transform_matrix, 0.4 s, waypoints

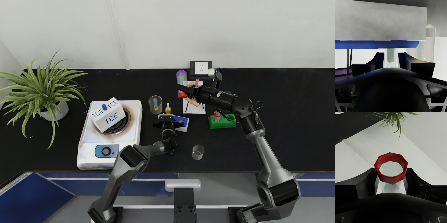R 370 -28 447, 54 82 -20, -44 48 76, 38. L 498 31 71, 95 0 -31, 0 100 0, 22. Camera -117 17 998, 57 1 -82, 0 -100 -2
right matrix: -0.716 -0.443 0.540 0.370 0.323 0.475 0.818 -0.028 -0.619 0.760 -0.197 0.447; gripper: 0.038
left matrix: -0.308 0.004 0.951 0.498 0.006 1.000 -0.003 0.031 -0.951 0.005 -0.308 0.071; gripper: 0.022

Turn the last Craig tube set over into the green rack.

right gripper: 0.000
left matrix: -0.348 0.088 0.934 0.488 -0.003 0.995 -0.095 0.023 -0.938 -0.036 -0.346 0.129; gripper: 0.000
